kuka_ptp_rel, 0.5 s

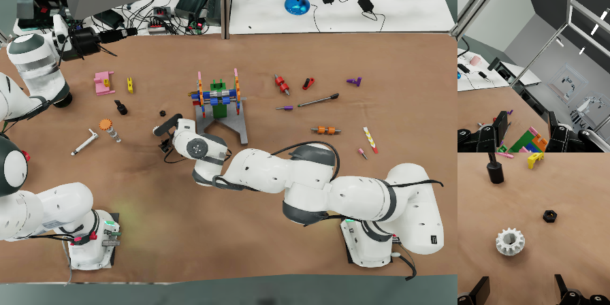R joints -92 -64 150 -78 4 172 36, 382 252 45, 51 44 -74, 67 -74 3, 79. L joints 20 -15 -19 -135 -99 99 79, 526 294 490, 28 -96 0, -72 -21 67, 48. Camera -177 3 1172, 39 0 -92, -1 -100 0

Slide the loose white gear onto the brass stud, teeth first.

R: PTP_REL {A1 0.48, A2 -0.21, A3 -0.71, A4 1.09, A5 1.30, A6 -0.39, A7 -0.59}
R: GRIP(79.1)
L: GRIP(48.5)
